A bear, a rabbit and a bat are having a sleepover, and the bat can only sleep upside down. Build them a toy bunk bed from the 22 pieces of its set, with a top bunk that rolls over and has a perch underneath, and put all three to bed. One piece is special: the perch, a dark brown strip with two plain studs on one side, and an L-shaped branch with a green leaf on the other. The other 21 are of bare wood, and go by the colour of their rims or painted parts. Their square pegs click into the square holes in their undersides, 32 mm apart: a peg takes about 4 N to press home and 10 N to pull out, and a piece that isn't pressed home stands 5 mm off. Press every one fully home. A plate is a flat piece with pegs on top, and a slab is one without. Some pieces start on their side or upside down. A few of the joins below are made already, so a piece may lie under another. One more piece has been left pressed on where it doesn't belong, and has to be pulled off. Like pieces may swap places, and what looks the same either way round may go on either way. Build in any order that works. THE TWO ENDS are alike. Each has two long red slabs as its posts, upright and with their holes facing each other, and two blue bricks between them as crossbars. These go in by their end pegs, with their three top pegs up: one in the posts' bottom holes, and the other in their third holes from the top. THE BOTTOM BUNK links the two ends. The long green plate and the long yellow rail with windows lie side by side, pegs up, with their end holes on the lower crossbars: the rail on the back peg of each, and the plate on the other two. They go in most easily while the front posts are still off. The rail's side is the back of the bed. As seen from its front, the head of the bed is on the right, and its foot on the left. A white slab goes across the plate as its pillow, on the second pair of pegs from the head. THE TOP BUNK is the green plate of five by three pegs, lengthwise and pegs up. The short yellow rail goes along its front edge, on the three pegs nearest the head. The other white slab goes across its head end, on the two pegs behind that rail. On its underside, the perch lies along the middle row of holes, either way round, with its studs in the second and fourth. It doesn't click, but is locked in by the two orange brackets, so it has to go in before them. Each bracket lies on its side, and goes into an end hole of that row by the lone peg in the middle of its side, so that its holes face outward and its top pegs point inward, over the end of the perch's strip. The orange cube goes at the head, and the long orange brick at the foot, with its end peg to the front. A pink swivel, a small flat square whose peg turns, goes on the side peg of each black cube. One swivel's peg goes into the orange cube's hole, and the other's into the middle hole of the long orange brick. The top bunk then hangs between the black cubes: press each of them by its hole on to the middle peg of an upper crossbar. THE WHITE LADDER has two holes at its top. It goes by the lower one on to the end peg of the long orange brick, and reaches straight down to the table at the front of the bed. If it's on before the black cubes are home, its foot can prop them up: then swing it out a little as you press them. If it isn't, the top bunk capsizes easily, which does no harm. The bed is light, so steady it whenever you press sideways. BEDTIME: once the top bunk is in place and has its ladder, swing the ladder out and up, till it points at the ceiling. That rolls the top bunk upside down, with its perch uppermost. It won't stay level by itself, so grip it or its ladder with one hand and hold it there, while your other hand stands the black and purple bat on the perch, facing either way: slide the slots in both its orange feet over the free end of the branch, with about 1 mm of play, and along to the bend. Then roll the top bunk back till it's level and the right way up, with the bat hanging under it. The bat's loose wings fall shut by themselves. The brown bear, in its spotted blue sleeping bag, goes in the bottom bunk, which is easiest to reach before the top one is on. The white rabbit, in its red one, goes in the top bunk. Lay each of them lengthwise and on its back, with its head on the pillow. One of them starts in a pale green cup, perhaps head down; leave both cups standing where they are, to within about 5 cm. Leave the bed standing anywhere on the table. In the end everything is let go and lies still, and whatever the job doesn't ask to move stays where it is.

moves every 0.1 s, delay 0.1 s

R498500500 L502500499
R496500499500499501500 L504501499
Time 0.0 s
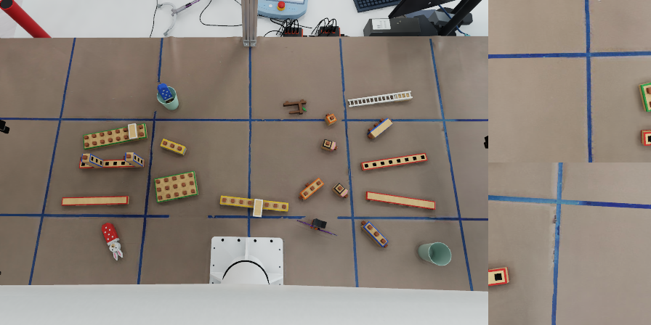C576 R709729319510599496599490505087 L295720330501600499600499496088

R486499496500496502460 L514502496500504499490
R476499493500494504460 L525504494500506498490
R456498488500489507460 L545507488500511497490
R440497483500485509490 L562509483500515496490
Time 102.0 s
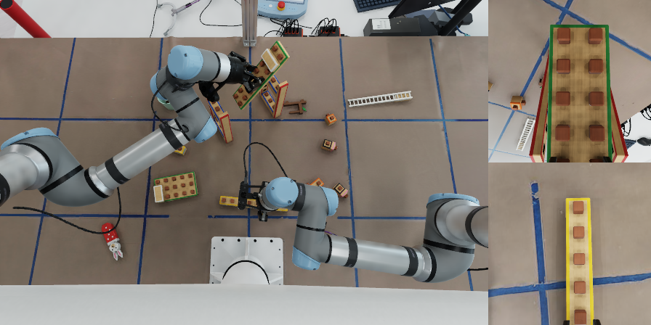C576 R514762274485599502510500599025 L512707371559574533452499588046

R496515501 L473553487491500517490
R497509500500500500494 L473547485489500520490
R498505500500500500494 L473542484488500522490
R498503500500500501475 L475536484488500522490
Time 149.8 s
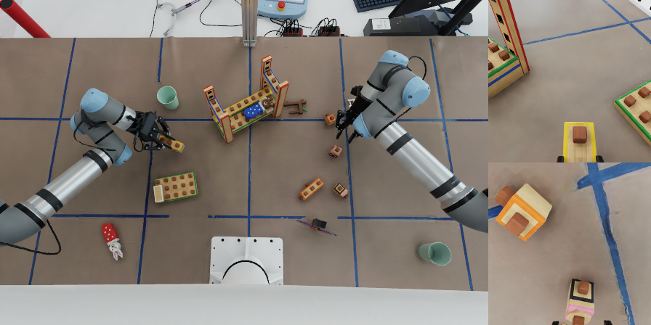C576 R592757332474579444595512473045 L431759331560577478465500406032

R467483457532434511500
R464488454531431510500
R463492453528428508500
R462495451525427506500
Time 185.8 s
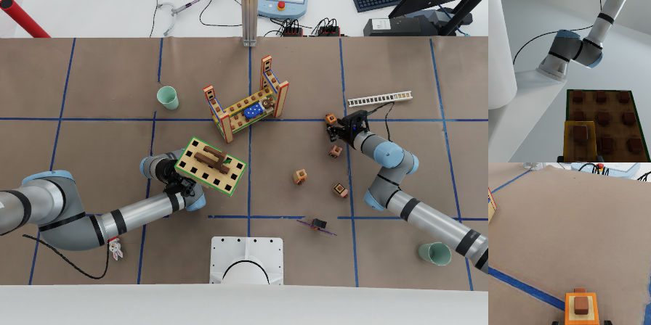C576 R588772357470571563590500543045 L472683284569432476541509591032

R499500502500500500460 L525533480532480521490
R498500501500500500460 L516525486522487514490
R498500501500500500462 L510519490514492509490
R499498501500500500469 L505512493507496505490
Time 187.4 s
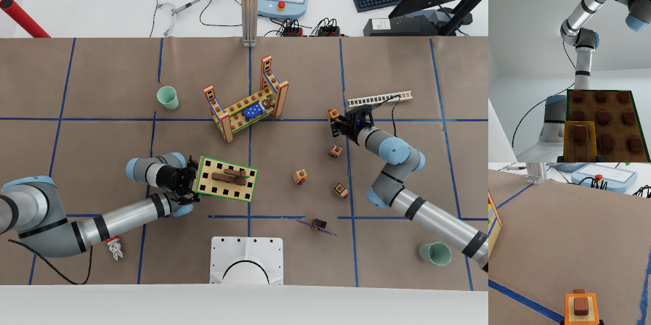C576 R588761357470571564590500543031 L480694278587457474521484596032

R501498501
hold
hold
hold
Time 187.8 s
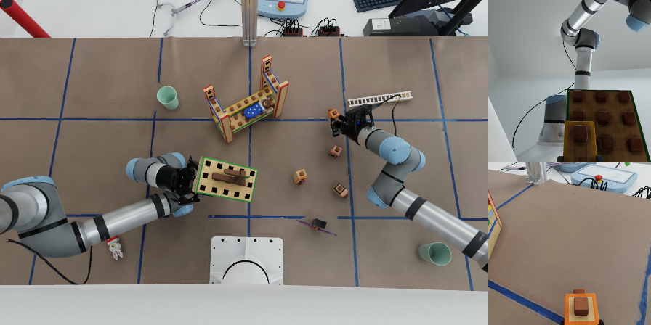C576 R588761357470571564590500543031 L480694277587457474521484596032

hold
R499500499
R499499498499502500490
R496497492498508499490
R494494486497515498490
R491489472495527498490
R490484460494538498490
R492477447496548498490
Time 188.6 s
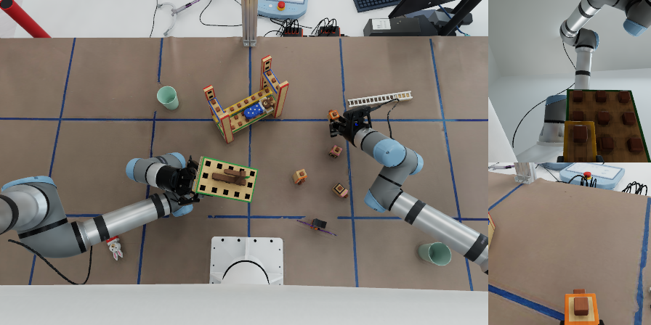C576 R587759354478573565595500532031 L480694277587457474521484596032

R495471436498555499490
R499468430501556499490
R503467427504555499490
R506478432507548499490
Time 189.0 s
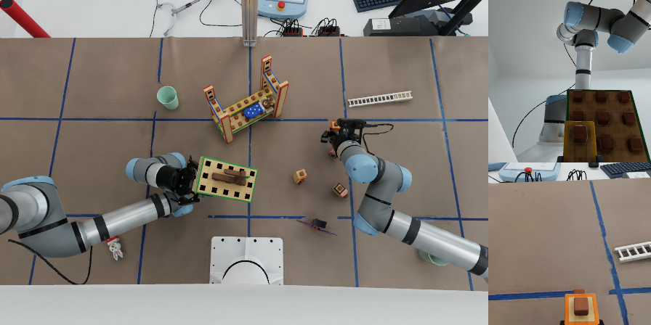C576 R585754341508576565599499488031 L480694277587457474521484596032

R507489439508541499490
R506504455507529499490
R504516470505518499490
R501518483503510499490
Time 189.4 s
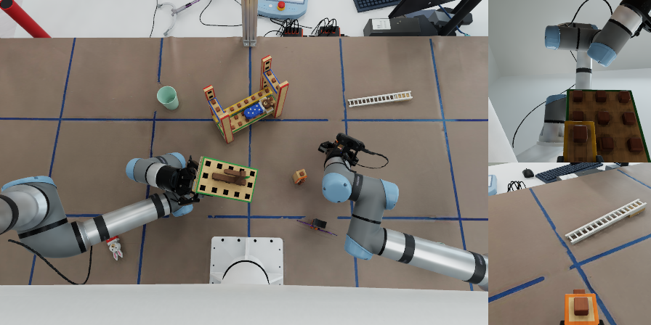C576 R587751326532572561589499454031 L480694277587457474521484596032

R500517491501505500490
R499512496
R499508498
R499505499
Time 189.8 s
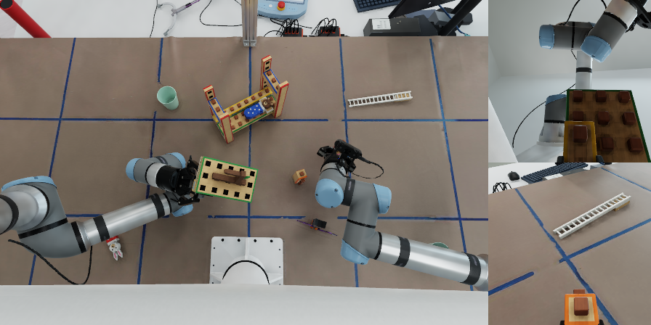C576 R587754323536571560586500449031 L480694277587457474521484596032

R498503499
R498502499
R498502499
R498501499
R498501499
R498501499
R498501499
R498501499
R498501499
hold
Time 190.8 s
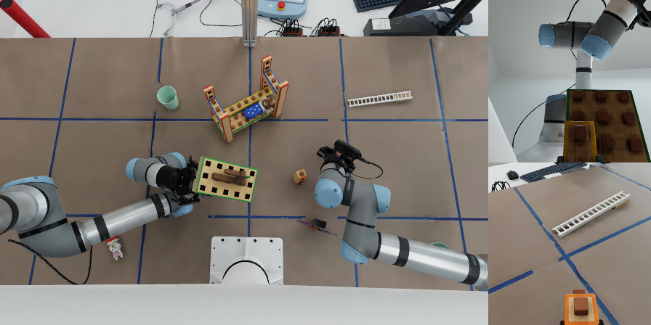C576 R587755323536571560586500448031 L480694277587457474521484596032

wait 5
R501501500
R501502500501500499490
R501503500
R501504500
R501504500
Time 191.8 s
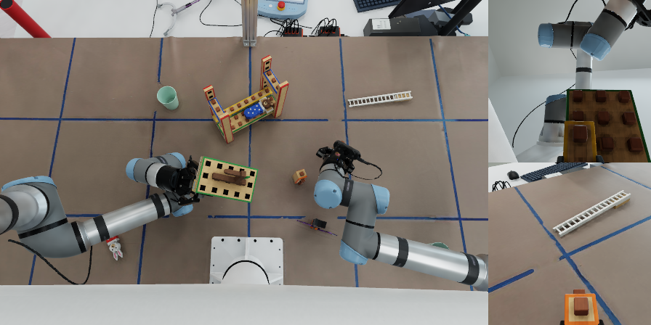C576 R587756323537571561586500448031 L480694277587457474521484596032

R501503500
R500503500
R500502500
R500502500
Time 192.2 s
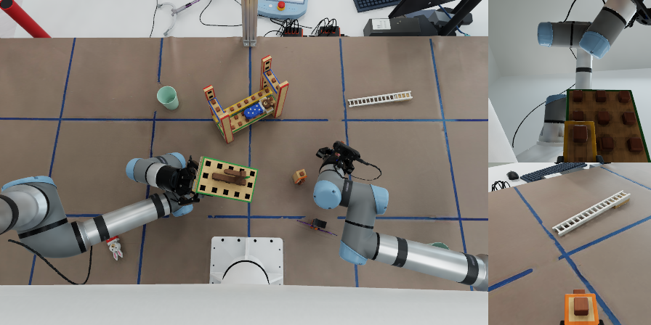C576 R587757323537570561586500448031 L480694277587457474521484596032

R500502500
R500503500
R500503500
R500504500
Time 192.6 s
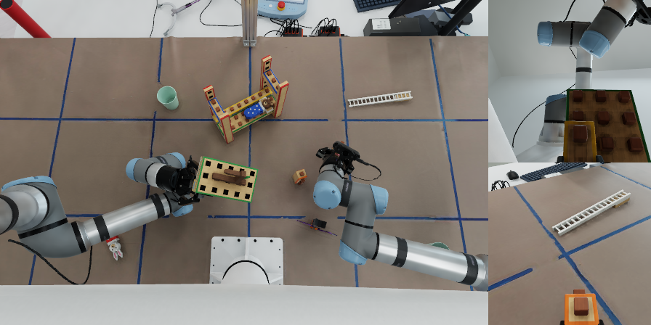C576 R587757323537570561586500448031 L480694277587457474521484596032

R500503500
R500502500
hold
hold
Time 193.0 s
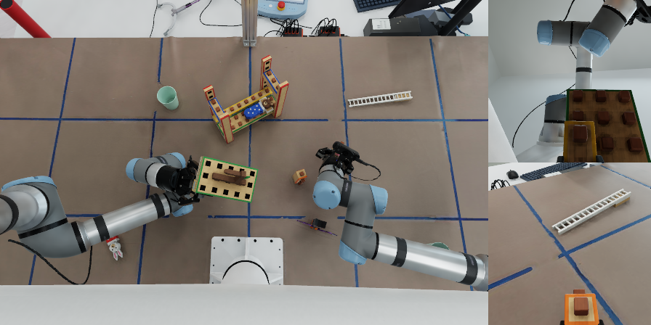C576 R587758323537570561586500448031 L480694277587457474521484596032

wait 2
R500501500
R500501500501499500490
R500503500
R501505499
R502507499
R502508499
R502508499
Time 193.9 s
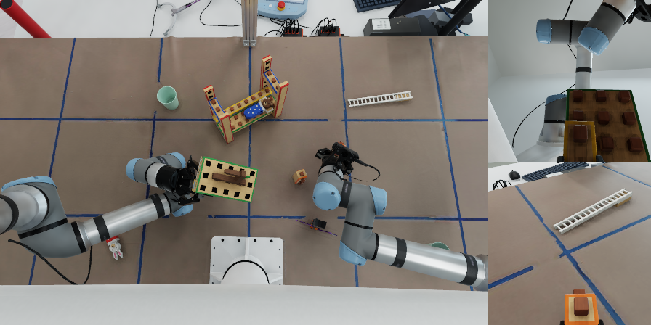C576 R587759323536570562586500449031 L480694277587457474521484596032

R502506498499499500490
R502504499
R502503499
R502503498
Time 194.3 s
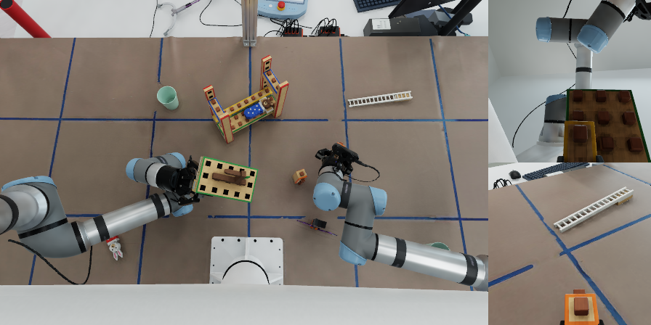C576 R587760323536570562586501450031 L480694277587457474521484596032

R502503498
R502503498
R502503498
R502503498
R502503498
R502503498
R502503498
R502503498
R502503498
R502503498
R502502499
R501502499
R501501500500500499490
R500500500
R500499500
R501498500
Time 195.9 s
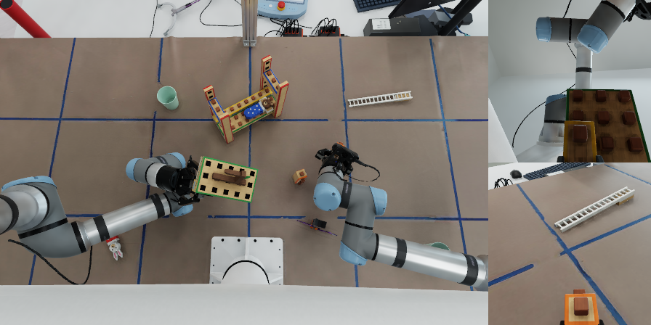C576 R587760323536570562587500450031 L480694277587457474521484596032

R501492500
R501487500
R500474500501500501490
R499463500
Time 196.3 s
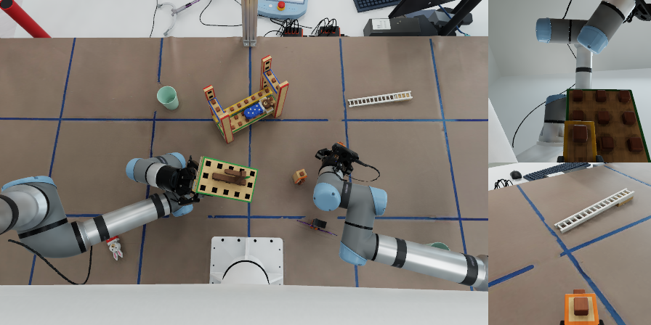C576 R587759323536570562587500450031 L480694277587457474521484596032

R490450498501500508490
R480440495502500515490
R466435491502501526490
R455433487502502535490
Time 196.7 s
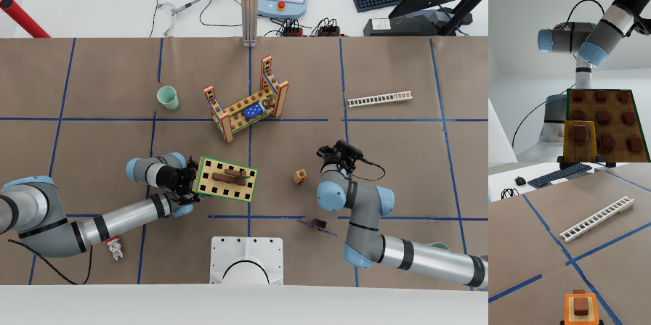C576 R584748322532571563586506450031 L480694277587457474521484596032

R445433484501504542490
R438434482499506547490
R434434480497508549490
R432435479495509550490
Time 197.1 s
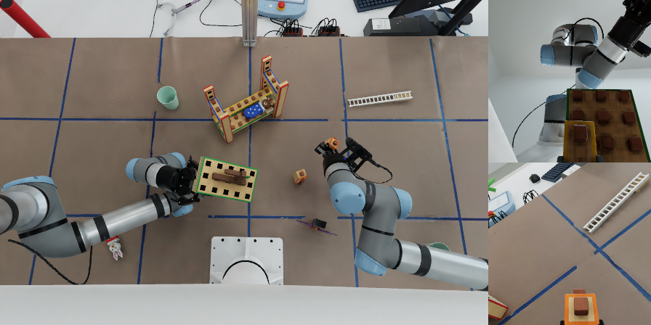C576 R572733319509577563578534448031 L480694277587457474521484596032

R431435479493510550490
R430435479491511550490
R430434479488511549490
R429432480486511548490
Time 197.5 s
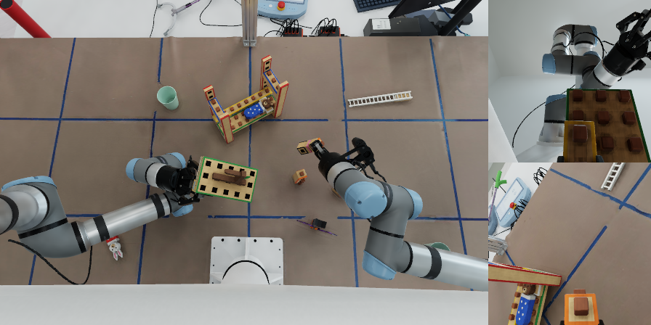C576 R555718314482578560554559440031 L480694277587457474521484596032

R429431480483510547490
R429430481482510546490
R430429482479509545490
R430429482478508545490
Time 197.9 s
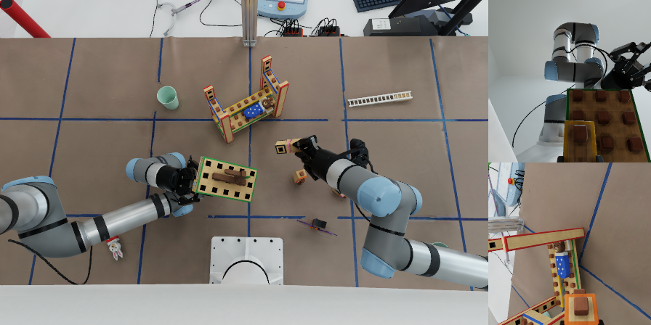C576 R538702309456573553522566428031 L480694277587457474521484596032

R431428483476506544490
R432428483475505543490
R433429484473502541490
R434429484473501540490
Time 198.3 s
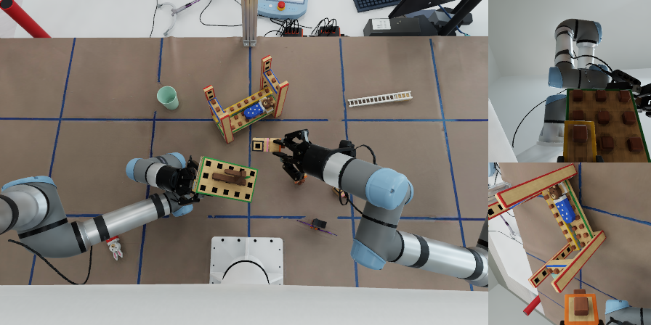C576 R520685305434561544494554416031 L480694277587457474521484596032

R437434482473498537490
R439439481474497535490
R447457476479496528490
R453474472483496522490
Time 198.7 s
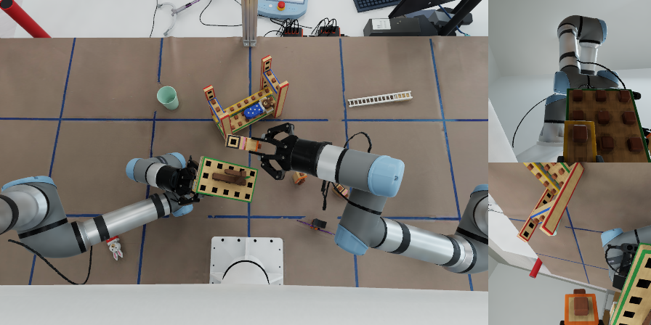C576 R505669301416545532481530406031 L480694277587457474521484596032

R465491472489497514490
R473504472493498509490
R482508478496499505490
R489508484
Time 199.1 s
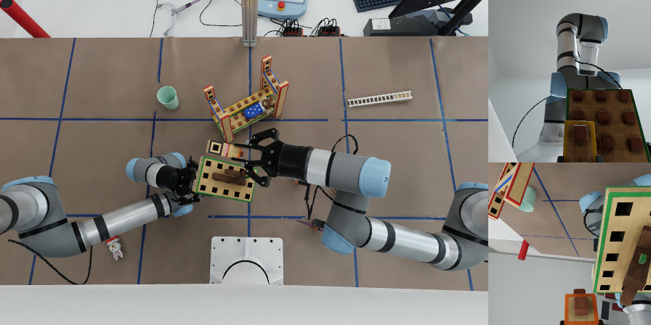C576 R495666295410535525480516403031 L480694277587457474521484596032

R493506490
R497504494
R499503497
R500502498
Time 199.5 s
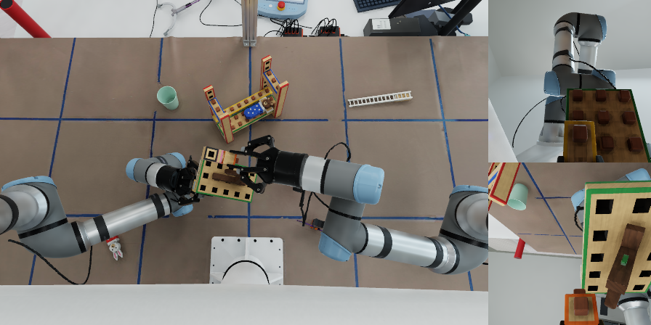C576 R493667292409534524480515403031 L480694277587457474521484596032

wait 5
R500500498
R499501495
R499501492
R498502489
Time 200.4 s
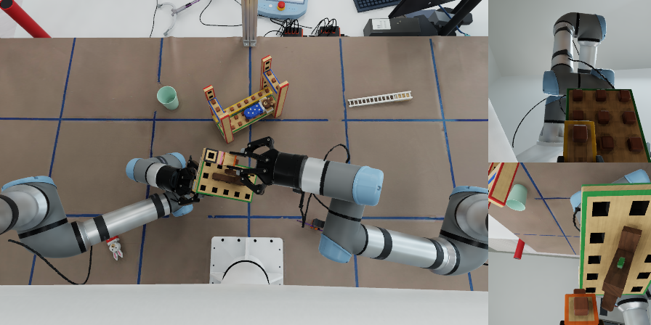C576 R493668291409534524480515403031 L480694277587457474521484596032

R497502486
R497502485
R497502484
R495501487
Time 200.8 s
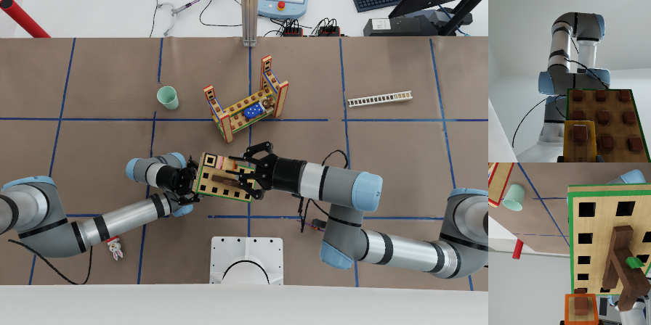C576 R492668288409534524480515403031 L480694277587457474521484596032

R492499490
R488496495
R484493498
R481493499
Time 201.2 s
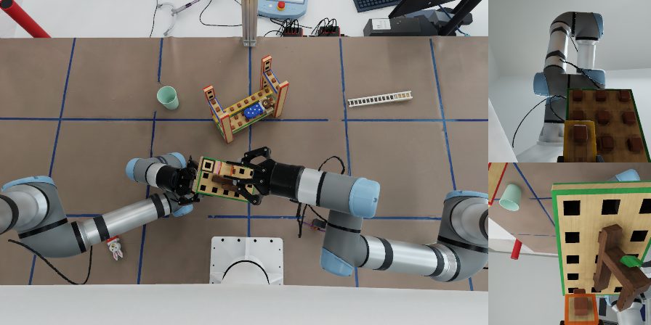C576 R491668285409534524480515403031 L480694277587457474521484596032

R478494498
R478498494
R479502490
R483504488
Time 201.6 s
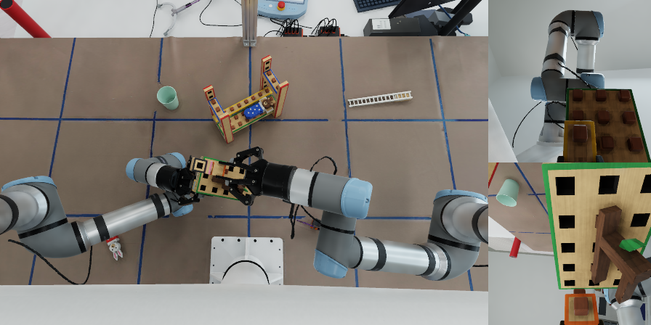C576 R486667285409534524480515403031 L480694277587457474521484596032

R486506487
R490505489
R492505492
R495503495
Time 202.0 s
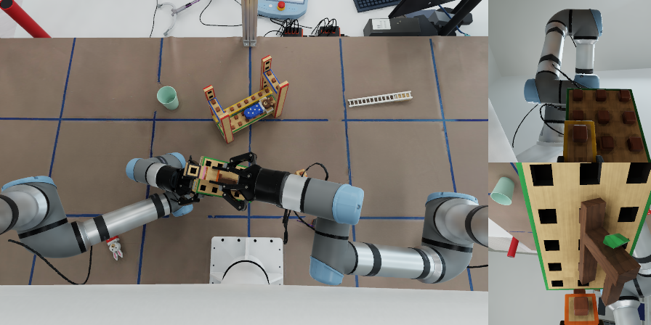C576 R482668282409534524480515403031 L480694277587457474521484596032

R497502497
R498501498
hold
hold
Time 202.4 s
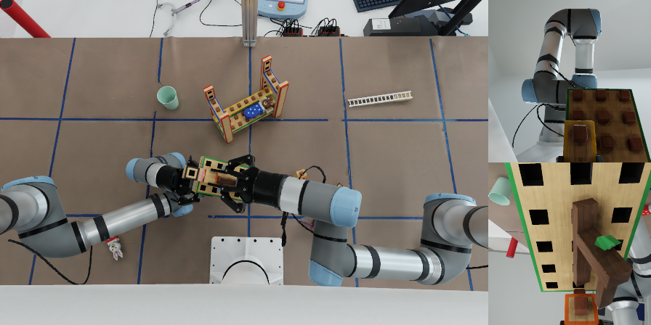C576 R482669281409534524480515403031 L480694277587457474521484596032

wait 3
R499501501
R499502501500501500490
R499504502
R499504502
R499505502
R499504501
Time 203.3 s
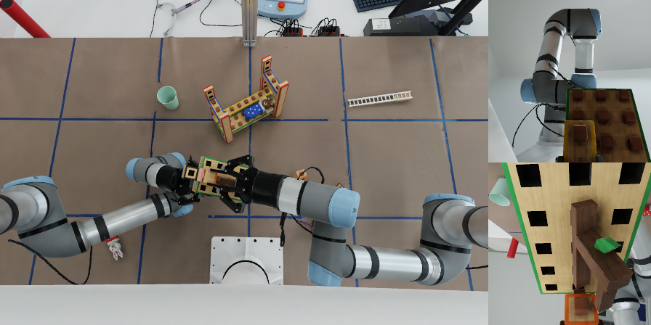C576 R481669281409534525479515403031 L480694277587457474521484596032

R500503501
R500503501
R500502501
R500503501
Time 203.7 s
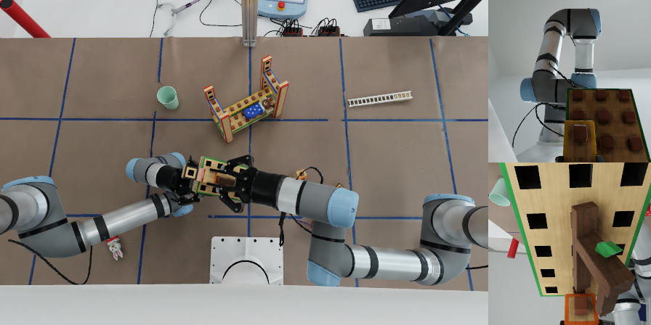C576 R481670281409534525479515403031 L480694277587457474521484596032

R500503501
R499503501
R499503501
R499503501
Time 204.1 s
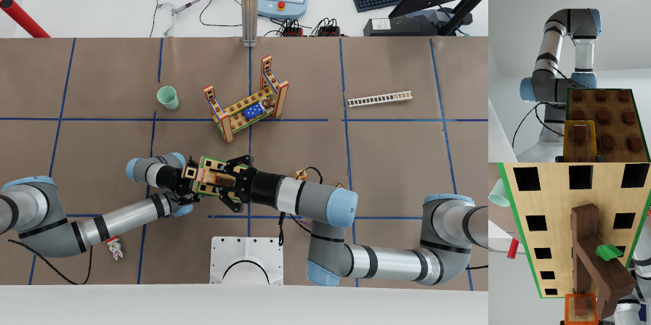C576 R481671281409534525479515403031 L480694277587457474521484596032

R499502501
R500502501
hold
hold
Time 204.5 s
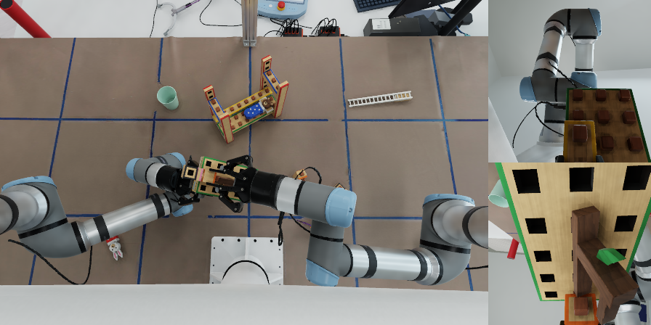C576 R480671281409534525479515403031 L480694277587457474521484596032

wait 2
R500500500500501501490
R500501500
R500502500
R499504500500500501490
R499506501
R498508502499500501490
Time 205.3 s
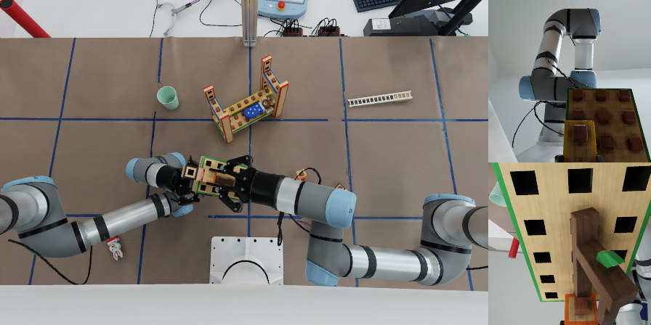C576 R480672282409533525478515403031 L480694278587457474521484596032

R498509502
R498509502498500500490
R498508502
R499508502
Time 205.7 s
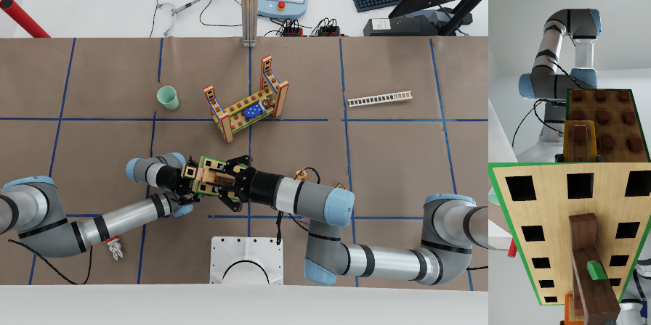C576 R480673282409532525478514403031 L480694277587457474521484596032

R499507501
R499505501
R499505501
R500505501
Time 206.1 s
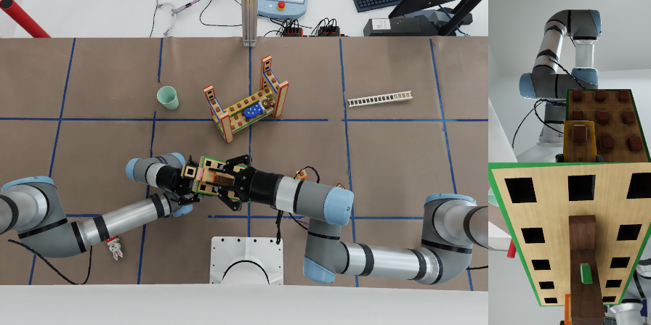C576 R480673282408532525478513403031 L480694277587457474521484596032

R500505501
R500505500
R500505500
R500505500
R500505500
R500505500
R500505500
R500505500
R500505500
R500504500
R500503500
R500502500
R500501500500501500490
R500501500500501500514
R500501500500501500507
R500502499500500500507
R500502499500500499507
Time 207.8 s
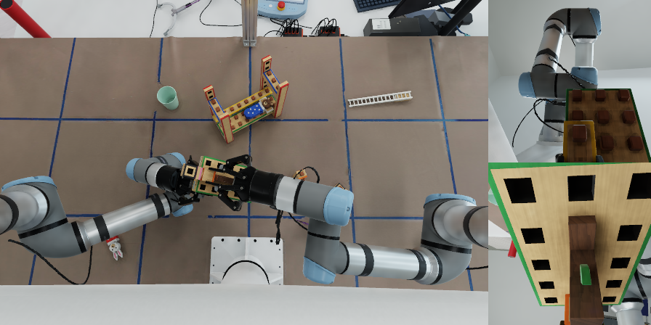C576 R480673282409532525478513403031 L480693278586457474521484596032

R500501499500500499505
R501499499 L500502500
R503493498 L500502500
R505488497 L499502500
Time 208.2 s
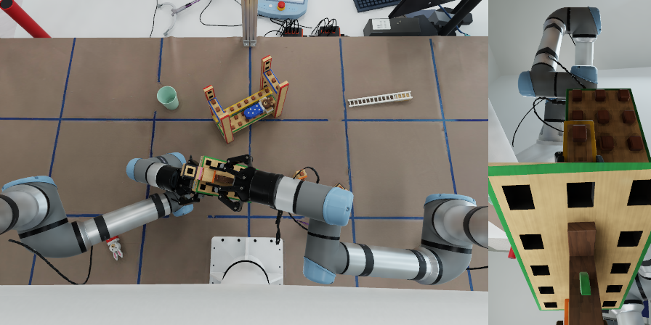C576 R480674282409532525478513403037 L480693277586457474521484596032

R509479495 L499502500
R513472493 L499502500
R520466493500500499500
R526463494500500497500
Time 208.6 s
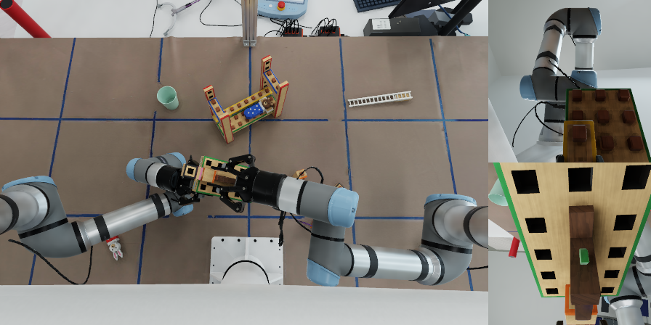C576 R482669282409532525478513403037 L480693277586457474521484596032

R539474504500501491508
R551485514500501486508
R564503526499501480508
R573516535499502477508
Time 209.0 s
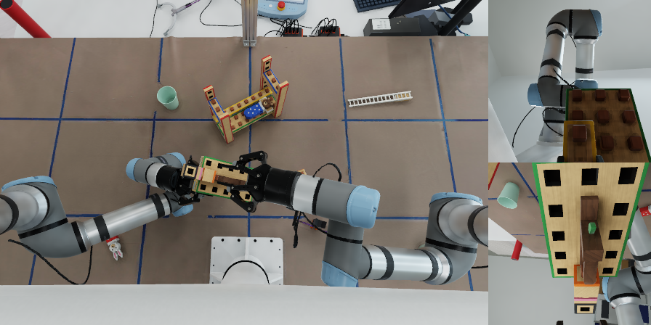C576 R490663282411538526478514403040 L480694277587457474521484596032

R580528543499501475500
R584536547499501474500
R585542550499501474500
R586545552499501474500
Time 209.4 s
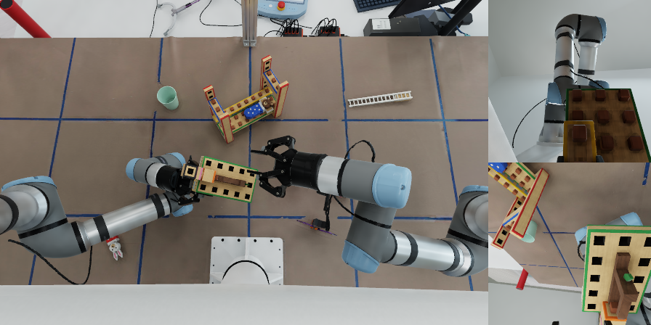C576 R508669292421555526481518403045 L480694277587457474521484596032

R586547553499501475500
R586550554499500476500
R586551555498500477500
R586552555498499477500
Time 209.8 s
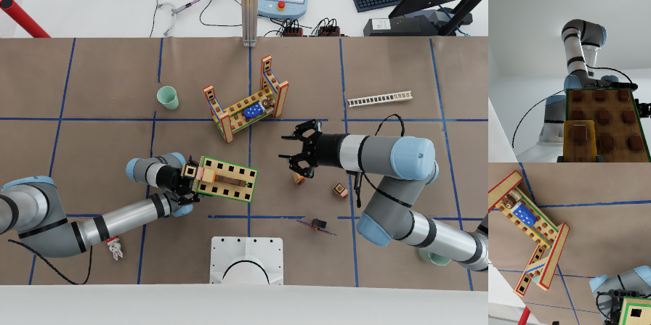C576 R528680304434571526484521403045 L480694277587457474521484596032

R585553555498499478500
R585553555498499479500
R585554556498499479500
R585554556498498479500
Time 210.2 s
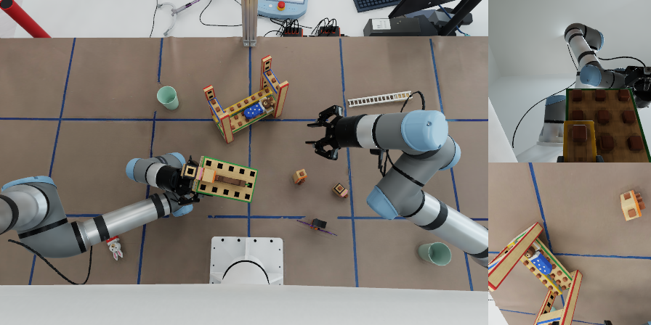C576 R549693317448582524489522403045 L480694277587457474521484596032

R585555556498498480500
R585555556498498480500
R584555555498498480500
R584555555498498480500
